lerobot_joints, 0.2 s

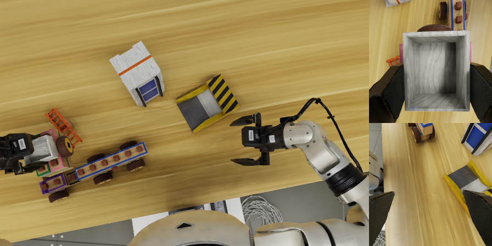R joints 6 -75 10 -23 36 15 57, 202 -146 171, 13 71 -69, 98 -18 1, 79. L joints -46 85 -57 36 -36 -15 -86, 258 295 201, 10 -49 -86, -99 -17 -1, 52. Camera 126 -11 894, 19 -4 -98, -18 -98 0
{"right_j1.pos": 5.9, "right_j2.pos": -75.1, "right_j3.pos": 10.1, "right_j4.pos": -23.2, "right_j5.pos": 35.6, "right_j6.pos": 14.9, "right_j7.pos": 57.2, "right_grip.pos": 98, "left_j1.pos": -46.2, "left_j2.pos": 84.5, "left_j3.pos": -57.3, "left_j4.pos": 36.1, "left_j5.pos": -36.4, "left_j6.pos": -15.5, "left_j7.pos": -85.5, "left_grip.pos": 65}

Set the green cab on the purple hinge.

{"right_j1.pos": 5.9, "right_j2.pos": -75.1, "right_j3.pos": 10.1, "right_j4.pos": -23.2, "right_j5.pos": 35.6, "right_j6.pos": 14.9, "right_j7.pos": 57.2, "right_grip.pos": 100, "left_j1.pos": -46.2, "left_j2.pos": 84.5, "left_j3.pos": -57.3, "left_j4.pos": 36.2, "left_j5.pos": -36.4, "left_j6.pos": -15.5, "left_j7.pos": -85.6, "left_grip.pos": 13}
